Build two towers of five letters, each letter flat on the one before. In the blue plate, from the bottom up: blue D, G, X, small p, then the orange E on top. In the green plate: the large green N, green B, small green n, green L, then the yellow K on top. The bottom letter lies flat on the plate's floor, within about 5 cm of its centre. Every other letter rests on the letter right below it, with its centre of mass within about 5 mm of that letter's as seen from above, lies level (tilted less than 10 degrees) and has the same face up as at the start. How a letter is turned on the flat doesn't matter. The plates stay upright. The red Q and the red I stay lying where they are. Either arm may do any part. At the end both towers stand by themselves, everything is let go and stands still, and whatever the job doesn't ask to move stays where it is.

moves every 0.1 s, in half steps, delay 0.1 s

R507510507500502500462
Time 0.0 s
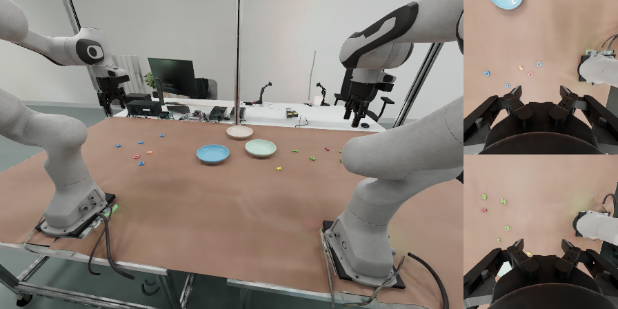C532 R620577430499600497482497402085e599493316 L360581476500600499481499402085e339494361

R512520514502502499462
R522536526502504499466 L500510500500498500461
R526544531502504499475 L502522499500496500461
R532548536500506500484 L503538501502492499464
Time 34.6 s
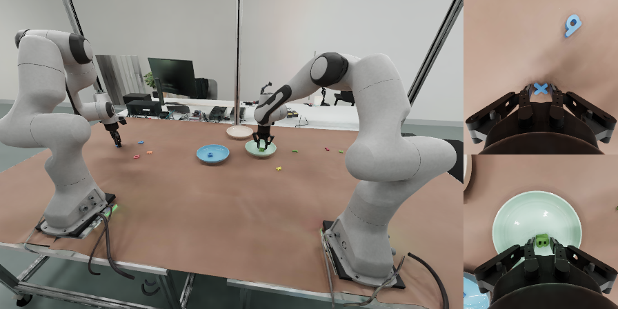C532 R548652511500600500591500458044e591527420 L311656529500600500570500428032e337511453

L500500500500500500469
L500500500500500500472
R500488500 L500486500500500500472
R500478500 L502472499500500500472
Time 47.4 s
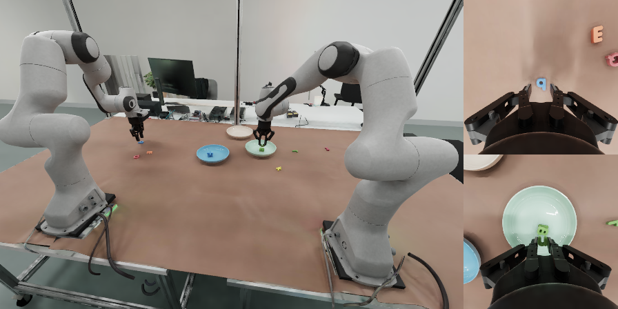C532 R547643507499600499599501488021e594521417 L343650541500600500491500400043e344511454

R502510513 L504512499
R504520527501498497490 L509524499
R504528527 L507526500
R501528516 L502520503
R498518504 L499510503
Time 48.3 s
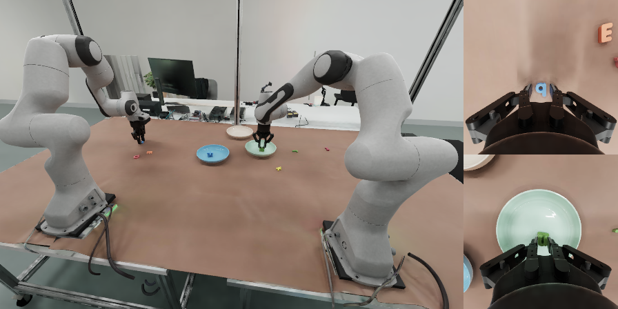C532 R547649511500600499599500488028e593526420 L345656541501600499491499400032e344514456

R500502500500500500508 L498500501501500502468
L498500501501500502477
L500500500501500502478
R500494500 L502486499501500502478
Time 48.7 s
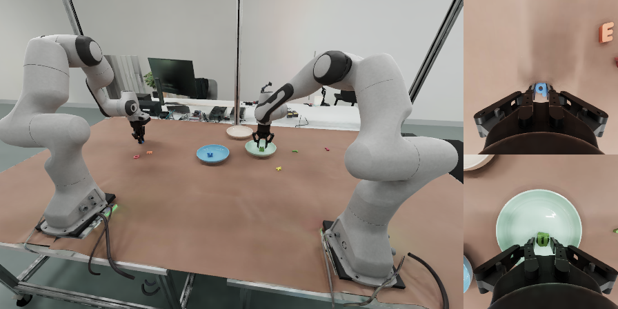C532 R547650511500600499599500488036e593526420 L345656541500600500491500400022e344513456

R500488500 L502472499
R503480501500506500500 L518460490
R503476498500512500500 L534460482
R509476499500516500500 L557476473
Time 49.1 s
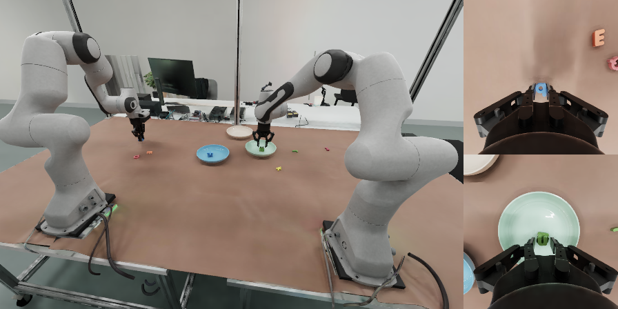C532 R547646512500600500599500484036e593524419 L348649540500600500491500400022e346510453

R515478497500520500500 L565486471
R519482497500522500490 L565492471
R522486497500522500490 L562490474
R524492496500522500493 L561490473
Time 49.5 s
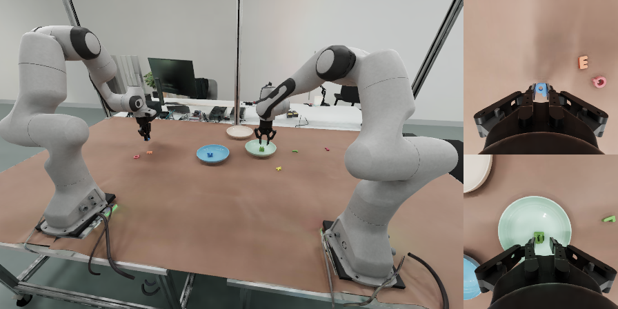C532 R551643511500600500595500469026e594522418 L362647535500600500491500400022e351507449

R526496499500522500500 L563492472
R526500499500522500500 L564494473
R524500500501520502500 L564494473
R525500498501520502500 L564494473
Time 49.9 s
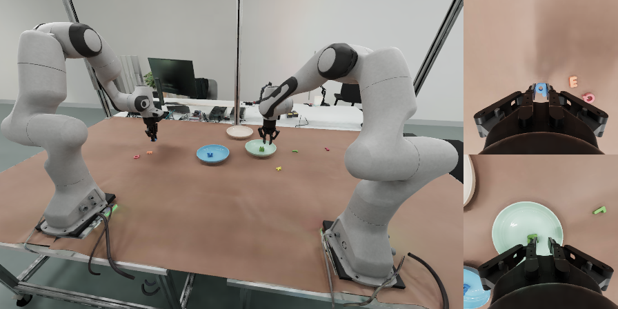C532 R557643511500600500589500454026e595520417 L375646529500600500491500400022e355505446

R525500498500522500500 L564494473
R525500498500522500500 L564494473
R523500499500522500500 L564496473
R526500499500522500500 L563496472
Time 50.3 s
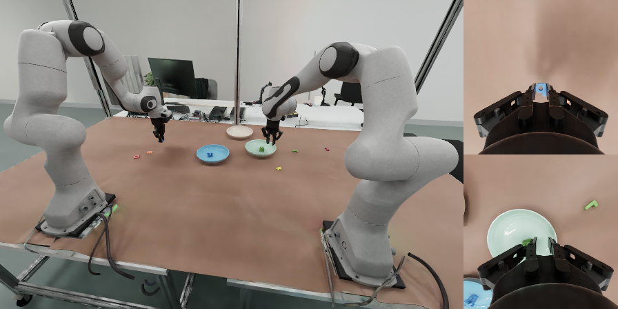C532 R562643511500600499580499440026e596519416 L389645524500600500491500400022e360504443

R526498499501522502500 L564496473
R524498500501520502500 L562494474
R527500496500520500500 L562494474
R525500498500522500500 L562494474
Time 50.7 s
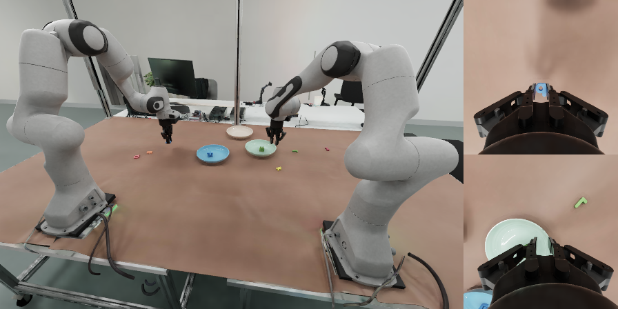C532 R568643511500600499570500428026e597518415 L403644519500600500491500400022e364503441

R523500499500522500500 L564494473
R526500499501522502500 L565496475
R526500499500522500500 L564496476
R525500498500522500500 L564496476
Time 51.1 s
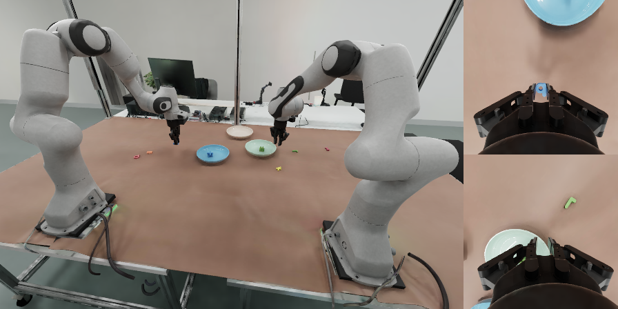C532 R573644511500600499557500418026e598517415 L417643513500600500491500400022e369503439

R523500499500520500500 L564496476
R525500498501520502500 L565496475
R526502499503522501500 L565498475
R526504499500522500500 L564498476
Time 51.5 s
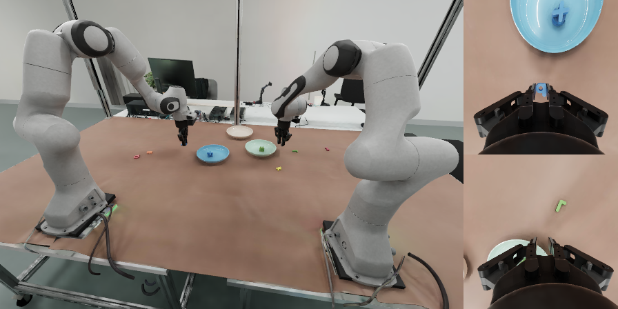C532 R579644511500600500543500410026e599517415 L430642508500600500491500400022e374505438

R523504499500522500500 L565498478
R522506500500522500500 L565496478
R523508499500522500500 L566496477
R522510500500520500500 L564496476
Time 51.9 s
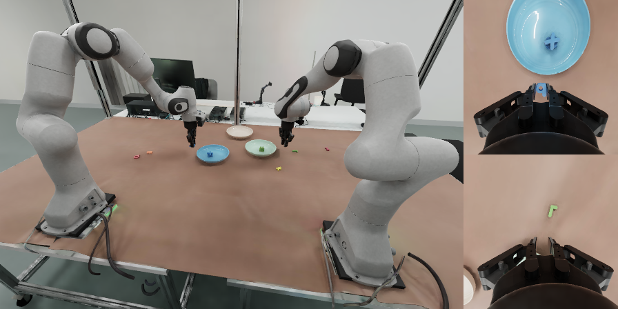C532 R584645510500600499528499404026e600516415 L444641502500600500491500400022e379506437

R520508501503518501500 L559498480
R514506503503512501500 L537500487
R516508499500508500500 L529500490
R522506500500508500500 L526498492
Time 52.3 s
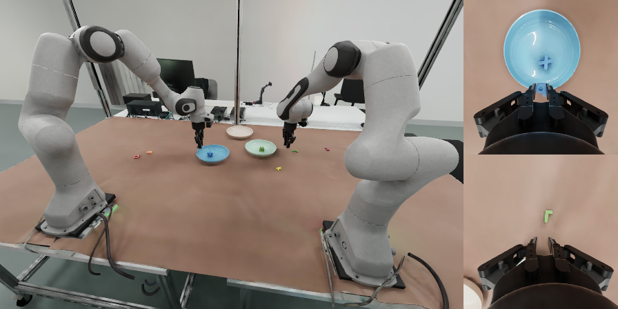C532 R587647510500600500519500402026e600517415 L453641499500600500491500400022e383508437

R524508500500508500500 L531498489
R517508500501506502500 L525498490
R510506500 L515500494
R508504502500504500500 L512500497
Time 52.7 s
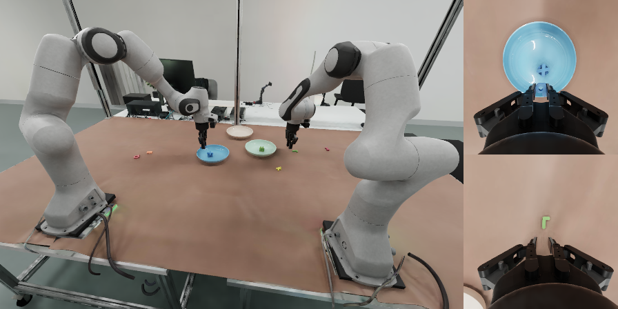C532 R591648510500600500514500401026e601517415 L459641497500600500491500400022e385509436

R511504502 L514500495
R511504502500504500500 L515500494
R510504500 L514498495
R508502502 L512500497
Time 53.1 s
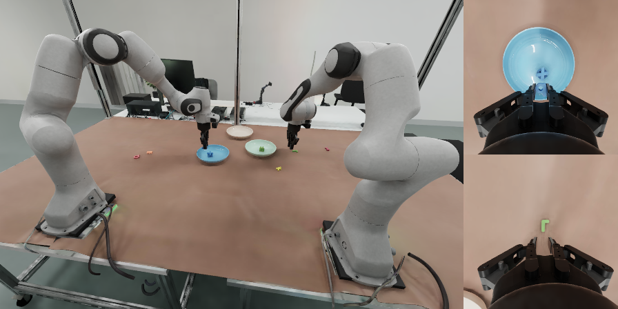C532 R593649510500600499512499401026e602518416 L461640496500600500491500400022e386510436

R504502502 L506500498
hold
hold
hold
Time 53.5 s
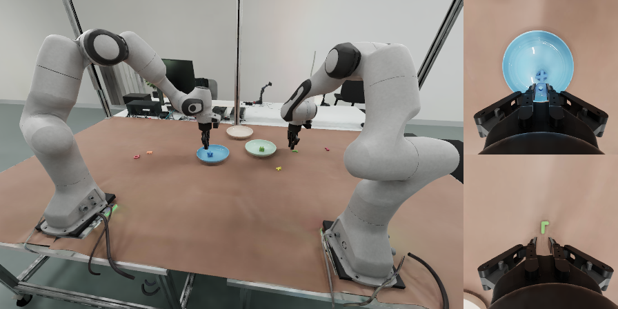C532 R594649510500600500512500401026e602518416 L462641496500600500491500400022e386510436

hold
hold
hold
R513506501 L513506498
R527510501 L529512497
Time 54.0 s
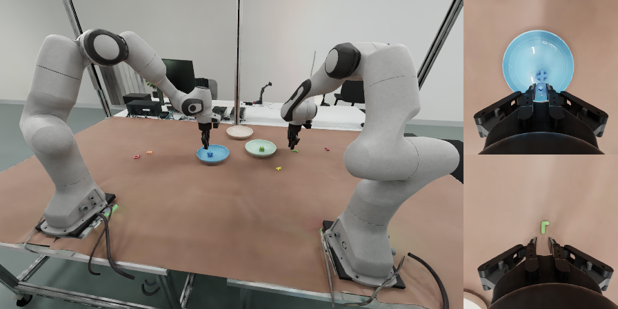C532 R594650510500600500512500401026e602518416 L463641496499600500491500400022e387511437

R530516501 L532520498
R521518503 L523524499
R506518501500502500500 L508520502
R501518502 L506518501
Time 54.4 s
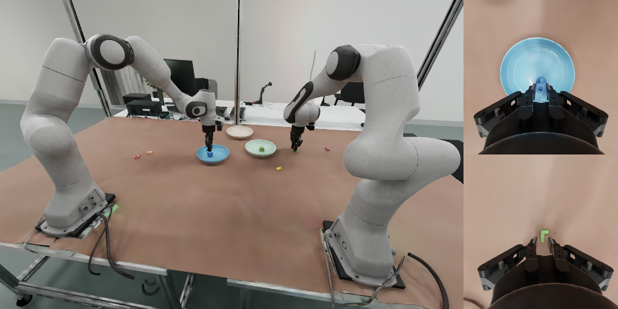C532 R599653510500600500511500401026e604520417 L467645495499600500491500400022e390514438

R503512501 L504514499
R501508502 L503512501
R500504500500500500474 L502506503502500499515
R500502500500500500474 L501504502502500499515
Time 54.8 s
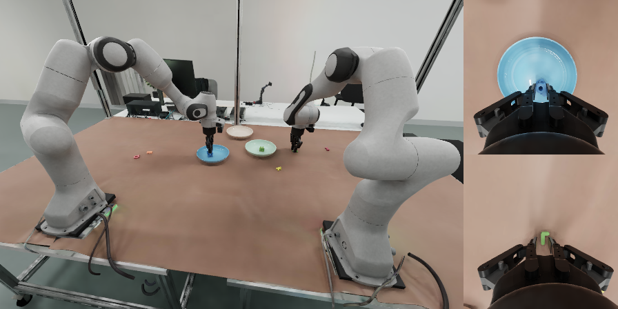C532 R599655511500600500511500401023e604521418 L468647495499600500491500400022e391516439

R500500500500500500477 L501502502500500500515
R500500500500500500487 L500502500500500500515
R500500500500500500492 L500502500500500500507
R500500500500500500492
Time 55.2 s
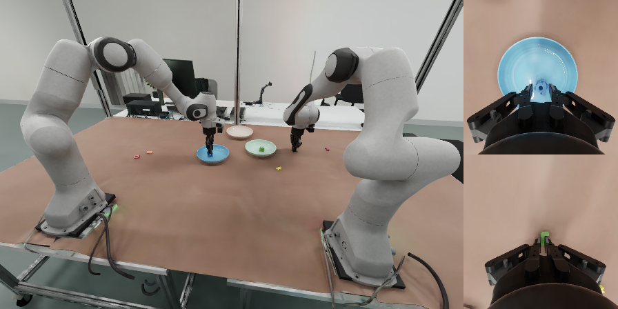C532 R599655511500600500511500401008e604521418 L468647495499600500491500400038e390515438

R500492500500500500492 L498488501
R499484498 L498472501
R493472497 L479460502
R488466496 L461462500499498498500
R476470497 L439484503499496498500
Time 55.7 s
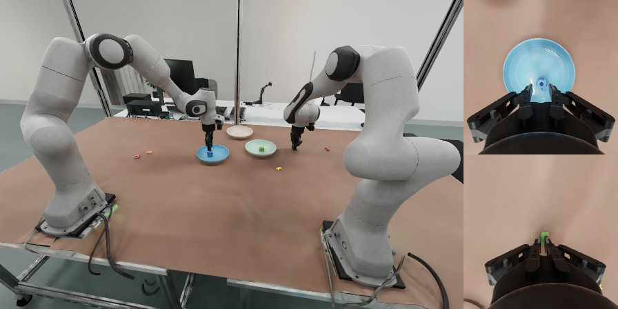C532 R598651511500600500511500401008e603519417 L464641496499600500492500400038e388512437

R469476497 L434500506
R463484496 L433508504499496498500
R462486497 L434506506
R463488496 L431502506500496500500
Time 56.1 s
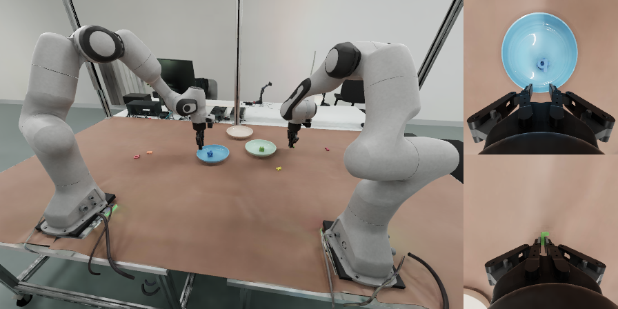C532 R591647511500600500511500401008e601517415 L451641497499600500495500400038e382507436

R462488497 L431504506
R463488499 L435506503502498499500
R463488499 L434506506501496497500
R464488498 L432504507
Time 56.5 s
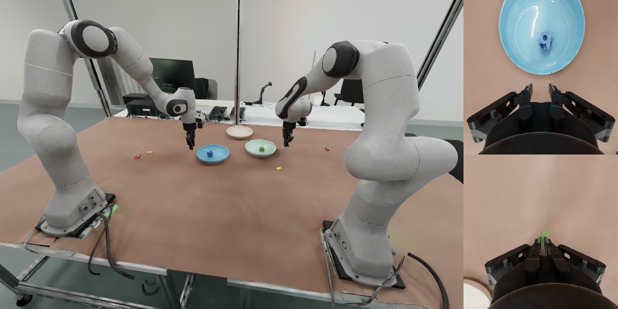C532 R583645511500600500511500401008e598517414 L437643499499600500498500400038e376504435

R463488496 L432504507499496498500
R463488499 L434504506
R463490499 L435506503502496499500
R463490499 L434504506
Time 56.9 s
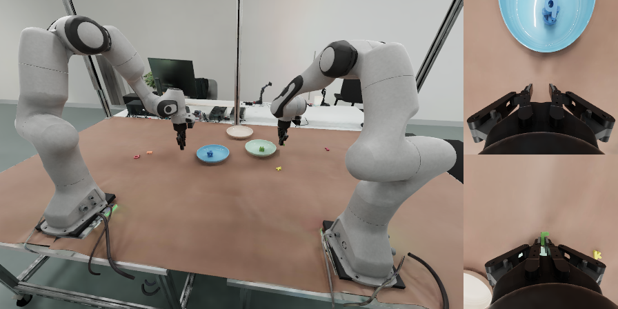C532 R575643511500600500511500401008e595516414 L423644501499600500501500400038e371501434

R463492499 L433504504502496499500
R463492499 L432504507
R463492499 L432504507499498498500
R464494500 L434504506499496498500
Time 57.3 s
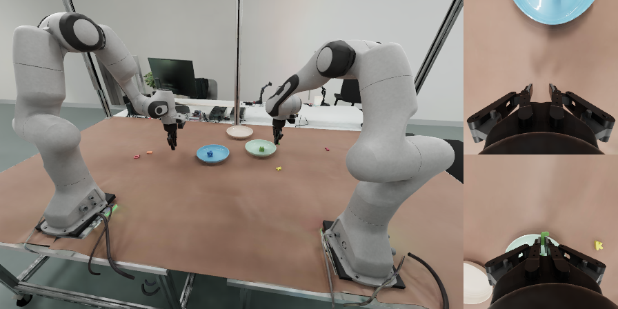C532 R567642511500600500511500401008e592516414 L408645502499600500503500400038e367499434

R462492501 L434504506
R462494501 L434506506502496499500
R463492499 L434506506
R463492499 L432508507502496499500
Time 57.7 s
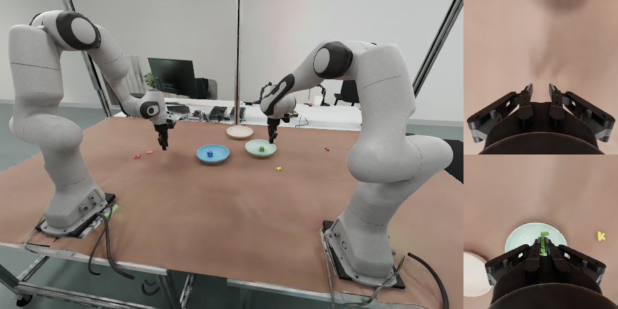C532 R559640511500600500511500401008e589517414 L395646504499600500506500400038e362498434

R463492499 L434508506
R462492501 L434510506500496500500
R467494501 L441508506
R478496500 L462504504
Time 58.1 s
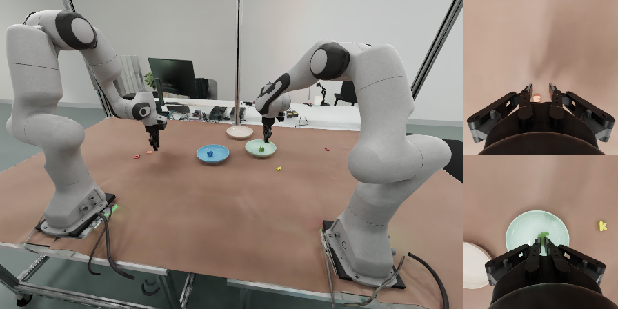C532 R551638511500600500511500401008e587518413 L381648505499600500509500400038e359498435

R482496498 L472504502
R480496499 L474506501501498497500
R476496500 L469506504
R481496501 L473506504
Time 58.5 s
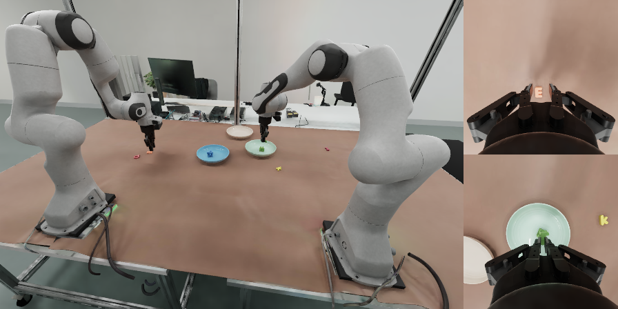C532 R547638511500600500511500401008e585519413 L374649506500600500510500400038e357498436

R488498501 L484504501
R491498501 L487502502
R490498500 L484502501
R490498500 L485502503
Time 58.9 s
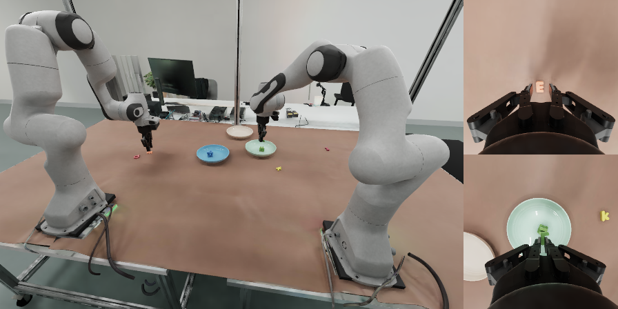C532 R544637511500600500511500401008e584519414 L371649506500600500510500400038e355498437

R490498500 L487504502
R492498498 L488504501
R496500498 L493502500
hold
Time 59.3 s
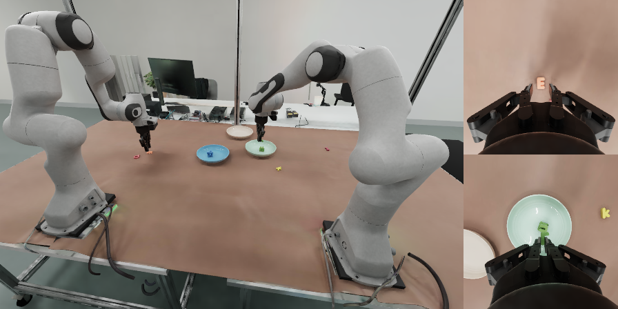C532 R542637511500600500511500401008e583520414 L369650507500600500510500400038e355498437

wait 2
R510514500 L503506501
R517530500 L506510501
R516540502 L507516500
R508536502 L506516501
